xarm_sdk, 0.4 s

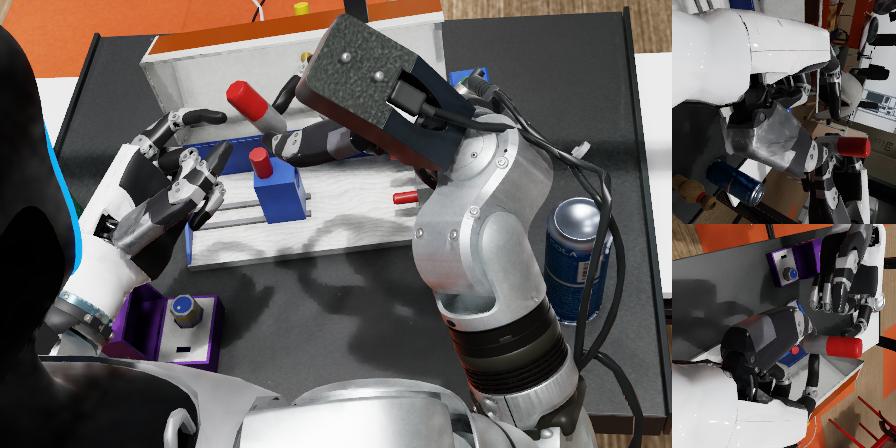R 303 -24 252, 0 90 -44, 100 0 0, 18, tips 11 87 182, 0 121 181, -11 83 117, -28 85 117, -46 87 119. L 290 11 259, 37 -84 40, -93 -34 15, 28, tips 6 -80 184, -4 -126 180, -16 -83 118, -33 -83 117, -51 -87 118. Camera -117 -199 740, 55 19 -81, 11 -98 -16
right.set_servo_cartesian([302.7, -23.7, 252.5, 179.5, -63.8, 90.6])
right.set_gripper_position(165)
right.move_thumb(10.5, 86.6, 181.8)
right.move_index(-0.2, 120.8, 181.1)
right.move_middle(-10.7, 82.5, 116.6)
right.move_ring(-28.0, 84.6, 116.9)
right.move_little(-46.0, 87.2, 119.1)
left.set_servo_cartesian([290.4, 11.1, 259.1, 20.2, -64.6, 91.5])
left.set_gripper_position(243)
left.move_thumb(6.0, -80.5, 183.7)
left.move_index(-4.1, -126.2, 180.3)
left.move_middle(-15.6, -83.4, 117.7)
left.move_ring(-33.0, -83.3, 116.9)
left.move_little(-50.8, -87.1, 117.9)

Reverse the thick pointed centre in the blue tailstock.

right.set_servo_cartesian([302.7, -23.7, 252.5, 179.6, -63.9, 90.6])
right.set_gripper_position(0)
right.move_thumb(10.5, 86.5, 181.8)
right.move_index(-0.2, 120.7, 181.1)
right.move_middle(-10.7, 82.6, 116.5)
left.set_servo_cartesian([294.2, 0.8, 261.9, 20.8, -64.7, 91.0])
left.set_gripper_position(299)
left.move_thumb(6.0, -81.3, 183.5)
left.move_index(-4.1, -125.6, 180.2)
left.move_ring(-33.0, -83.3, 116.8)
